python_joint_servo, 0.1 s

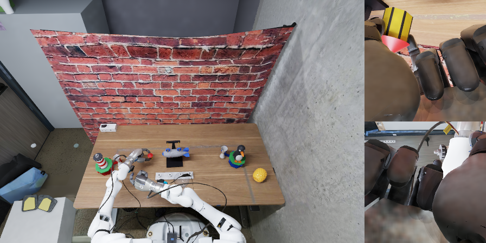R joints -39 -21 -50 -125 -125 29 7, 431 228 266, 92 27 -29, 10 -86 -50, 49, tips -71 -134 230, -66 -195 230, -30 -140 134, -6 -137 140, 10 -146 127. L joints 38 34 18 -71 21 -16 -11, 656 208 91, 13 -64 -75, 97 23 -2, 32, tips -60 150 218, -60 194 219, -28 154 120, -7 157 116, 12 162 110. Camera -71 -41 1339, 65 0 -76, -2 -100 -1
right.servo_j([-0.675, -0.368, -0.878, -2.190, -2.182, 0.506, 0.115])
right.gripper.move(0.049)
right.move_thumb(-0.071, -0.134, 0.230)
right.move_index(-0.066, -0.195, 0.230)
right.move_middle(-0.030, -0.140, 0.134)
right.move_ring(-0.006, -0.137, 0.140)
right.move_little(0.010, -0.146, 0.127)
left.servo_j([0.669, 0.600, 0.321, -1.231, 0.369, -0.272, -0.187])
left.gripper.move(0.032)
left.move_thumb(-0.060, 0.150, 0.218)
left.move_index(-0.060, 0.194, 0.219)
left.move_middle(-0.028, 0.154, 0.120)
left.move_ring(-0.007, 0.157, 0.116)
left.move_little(0.012, 0.162, 0.110)

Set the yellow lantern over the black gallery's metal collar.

right.gripper.move(0.051)
right.move_middle(-0.030, -0.139, 0.134)
left.servo_j([0.688, 0.685, 0.244, -1.274, 0.290, -0.295, -0.271])
left.gripper.move(0.000)
left.move_thumb(-0.060, 0.149, 0.218)
left.move_index(-0.060, 0.193, 0.219)
left.move_middle(-0.028, 0.153, 0.120)
